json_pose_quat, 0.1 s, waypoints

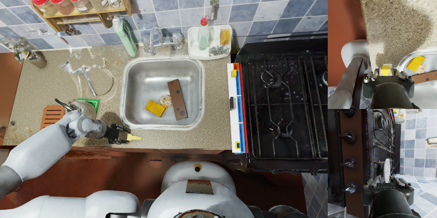R 180 -639 434, 96 0 -29, 29 0 96, 30. L 268 340 419, -2 -34 -94, 100 -7 0, 40. Camera 148 7 1363, 26 16 -95, 3 -99 -16
{"right": {"position": [0.180, -0.639, 0.434], "rotation": [0.421, 0.570, 0.567, 0.420], "gripper": 0.030}, "left": {"position": [0.268, 0.340, 0.419], "rotation": [0.119, 0.719, 0.673, -0.127], "gripper": 0.040}}

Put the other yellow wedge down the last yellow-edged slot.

{"right": {"position": [0.181, -0.639, 0.435], "rotation": [0.420, 0.571, 0.567, 0.420]}, "left": {"position": [0.268, 0.339, 0.419], "rotation": [0.119, 0.720, 0.671, -0.128], "gripper": 0.000}}
